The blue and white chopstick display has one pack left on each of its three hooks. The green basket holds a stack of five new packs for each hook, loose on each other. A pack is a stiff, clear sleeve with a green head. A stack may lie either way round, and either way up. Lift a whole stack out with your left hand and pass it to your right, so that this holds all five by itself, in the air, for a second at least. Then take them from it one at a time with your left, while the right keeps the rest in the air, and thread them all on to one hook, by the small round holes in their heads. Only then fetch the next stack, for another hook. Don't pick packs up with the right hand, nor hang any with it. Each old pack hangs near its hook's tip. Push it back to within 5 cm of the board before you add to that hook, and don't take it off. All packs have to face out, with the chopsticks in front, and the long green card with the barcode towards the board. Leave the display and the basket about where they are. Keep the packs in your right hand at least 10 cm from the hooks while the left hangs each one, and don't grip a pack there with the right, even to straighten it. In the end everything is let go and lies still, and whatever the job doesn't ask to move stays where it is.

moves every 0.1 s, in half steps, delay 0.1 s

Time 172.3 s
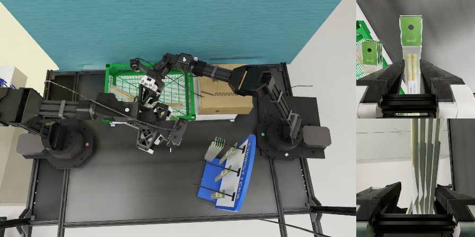C571 R463702329456516412511599513037 L492696300538592492459510409021

R502498500500500500494 L519494455489492457490
R502500500500500500494 L519490457489494457490
R502498502500500500494 L519490459489494457490
R500500500500500500494 L518494463487494457490
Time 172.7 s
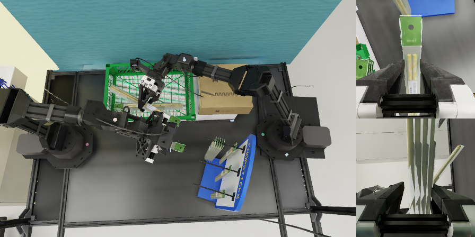C571 R463702329456516412511599513029 L497694292561578488466513407021

R502498500500500500494 L518492465487496457490
R502500502498500500494 L522492469487496457490
R502500502500500500494 L522494473486498459490
R500498500500500500494 L521492477487500457490
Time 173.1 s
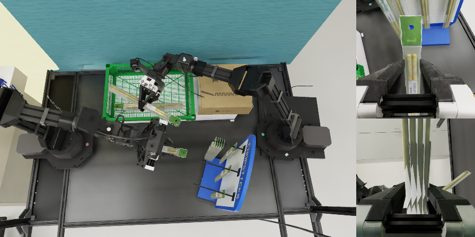C571 R463702329456516412511599513022 L502691286580559484472513405021

R500498500500500500494 L521490477485500457490
R500500498500500500495 L519486481485502457490
R500500500500502500495 L517490485484504459490
R500500500500500500507 L517494487482504461490
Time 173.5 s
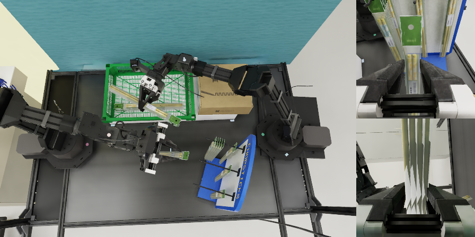C571 R463702329456516412511599513021 L506687283592533480475510404021

L515498489482508463490
L513496491484510463490
R500494500 L514496499484508463490
L518508499487506475490
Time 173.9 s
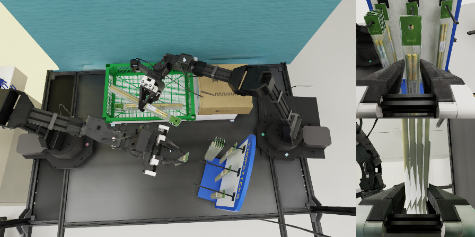C571 R463703329456516412511599513021 L510682280596507473472506404021

R500494502 L520516497493502488490
R500496500 L520524495
L518520495498500498490
L516510493
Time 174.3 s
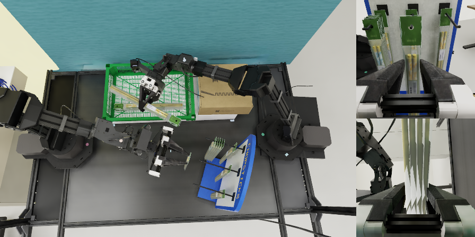C571 R463702329457516411511599513021 L513685279596501472472503404021

L516508493498502496490
L517506491
L517506489
L511506491
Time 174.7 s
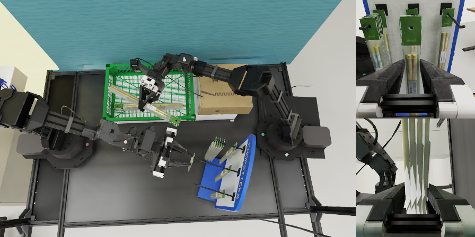C571 R463702329456516411511599513021 L516685279596500472472503404021

L504502494
L500502496
L500500496
L502502496
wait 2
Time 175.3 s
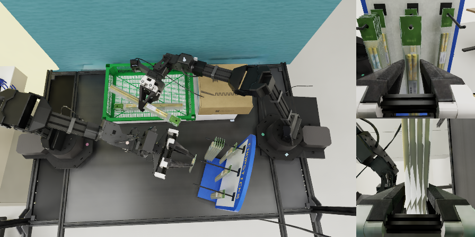C571 R463702329456516411511599513021 L516686278596500471471503404021

hold
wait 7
L502502502
L508506506500500498490
L506506506
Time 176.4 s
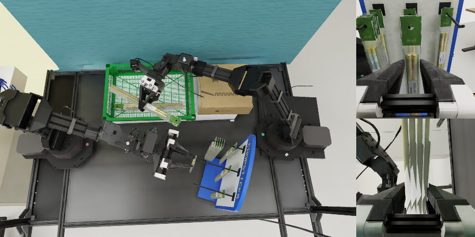C571 R463702329456516411511599513021 L517686277596499471471503404021

L504502506
L502500506
L504502508
L502502508
L502500508
L502500508
L502500506
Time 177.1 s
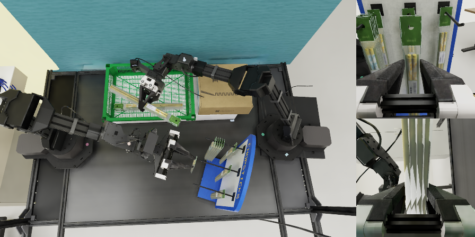C571 R463702329456516411511599513021 L517686277595498470470504405021

L502502504
hold
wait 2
L504500500
L510500499
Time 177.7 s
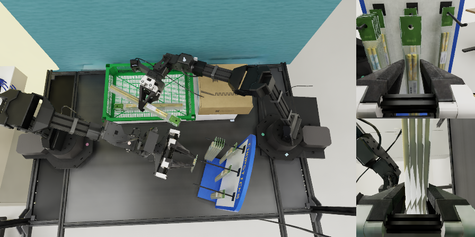C571 R463702329456516411511599513021 L517686278596498471471504404021

L514502499
L514506499
L514506497
L512504495
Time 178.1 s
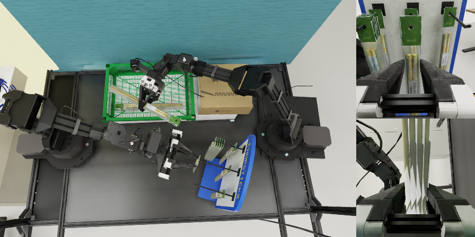C571 R463702329456516411511599513021 L520687278596499471471503404021

L510504497
L506500496
hold
hold
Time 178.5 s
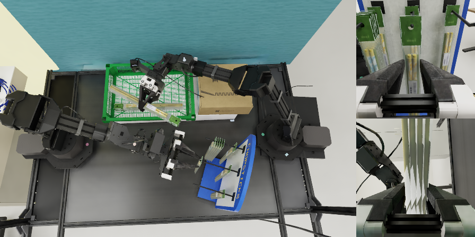C571 R463702329456516411511599513021 L521688277596499471471503404021

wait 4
L498496498
hold
hold
L504502496
L510508495
L521508489
L527506488
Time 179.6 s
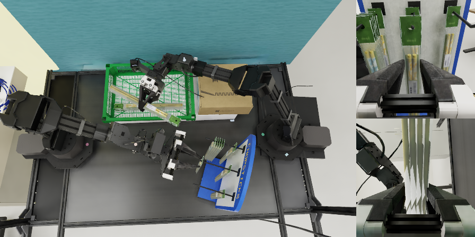C571 R463702329456516411511599513021 L523688277596498471471504404021

L527502488
L527502488
L517504491500500502514
L506506492500500502512
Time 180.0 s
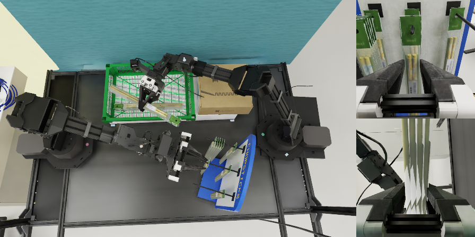C571 R463702329456516411511599513021 L527688276596498471471504404022

L502502494500500500510
L500506496
L500504494
L500502496
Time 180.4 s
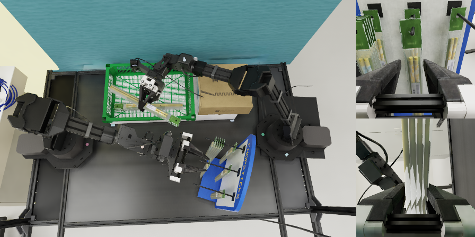C571 R463702329456516411511599513021 L527688276596498472472504404032

L480504503500502502517
L461502512500500502517
L453502517507496514510
L457498521513492525500
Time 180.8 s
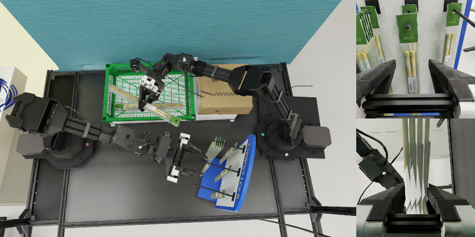C571 R463702329456516411511599513021 L524689276596501471471504404048

L466502524520492535500
L473506522522492539500
L474506524522492541500
L474494524520494539500
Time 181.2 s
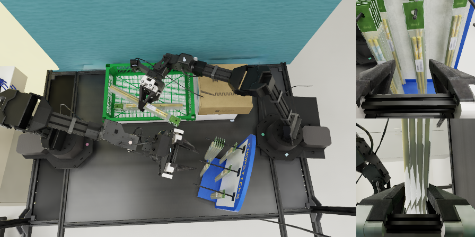C571 R463702329456516411511599513021 L519692281594527478475510404048

L472490530518496541500
L470490534516496541500
L466490536511498543500
L467488546511498543500
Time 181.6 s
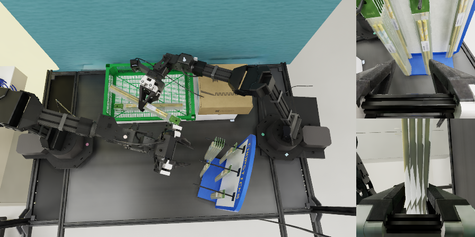C571 R463702329456516411511599513021 L513693285584552484472515405048

L467486554511498543500
L466486558511500543500
L468484562514502541500
L470490564511502543500
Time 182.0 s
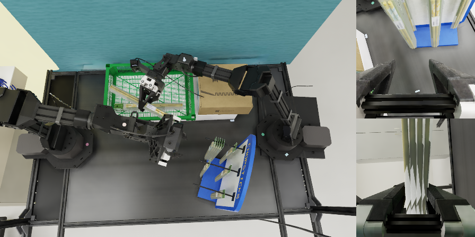C571 R463702329456516411511599513021 L507692293567573488467515407048

L472496566511504545500
L472502568511504547500
L470502570511506545500
L468502570511506547500
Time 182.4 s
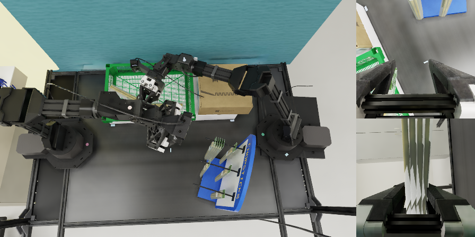C571 R463702329456516411511599513021 L501691304545589492460512409048

L464500570511506547500
L462498568509504547500
L460500564509504545500
L463502554508504539500
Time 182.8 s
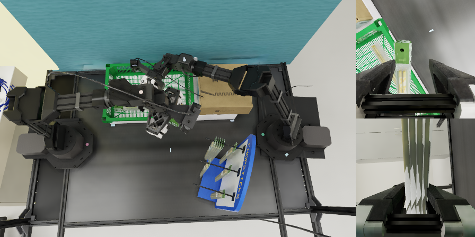C571 R463702329456516411511599513021 L495691315518598496453505412048

L467502544506502530500
L478512527503500520500
L487520519501498512500
L491522511500498508500
